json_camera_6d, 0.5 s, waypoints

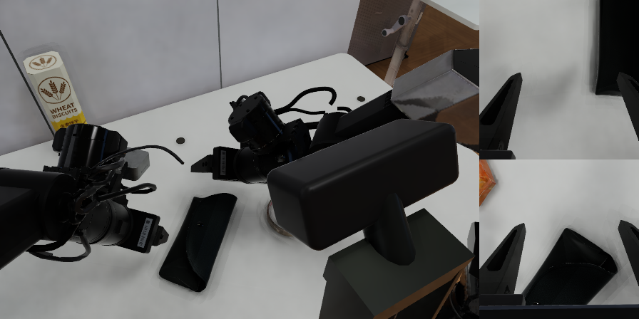R -40 19 643, -62 12 77, 78 11 61, 82. L -155 107 559, 13 28 95, 96 21 -19, 85. Camera 565, 0 -67 -74
{"right": {"position": [-0.040, 0.019, 0.643], "rotation": [0.010, -0.987, 0.160, 0.783, 0.107, 0.613], "gripper": 0.082}, "left": {"position": [-0.155, 0.107, 0.559], "rotation": [0.258, -0.937, 0.237, 0.957, 0.214, -0.193], "gripper": 0.085}}

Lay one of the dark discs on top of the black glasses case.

{"right": {"position": [-0.080, -0.032, 0.676], "rotation": [-0.154, -0.988, -0.028, 0.780, -0.139, 0.611], "gripper": 0.042}, "left": {"position": [-0.155, 0.103, 0.557], "rotation": [0.257, -0.941, 0.219, 0.957, 0.217, -0.191], "gripper": 0.085}}
